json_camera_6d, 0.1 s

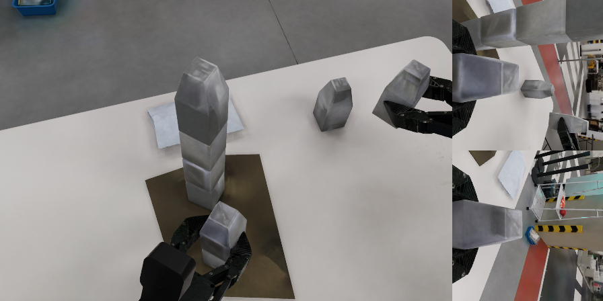R 290 -94 732, -66 -33 67, 68 -63 37, 49. L 1 118 647, 44 -47 76, 88 42 -24, 48. Camera 745, 0 -50 -87
{"right": {"position": [0.290, -0.094, 0.732], "rotation": [-0.306, -0.704, -0.642, 0.682, -0.632, 0.368], "gripper": 0.049}, "left": {"position": [0.001, 0.118, 0.647], "rotation": [0.209, -0.773, -0.599, 0.875, 0.421, -0.238], "gripper": 0.048}}

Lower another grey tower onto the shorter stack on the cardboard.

{"right": {"position": [0.264, -0.083, 0.711], "rotation": [-0.313, -0.697, -0.645, 0.664, -0.647, 0.376], "gripper": 0.038}, "left": {"position": [0.001, 0.118, 0.647], "rotation": [0.208, -0.774, -0.598, 0.875, 0.421, -0.240], "gripper": 0.038}}
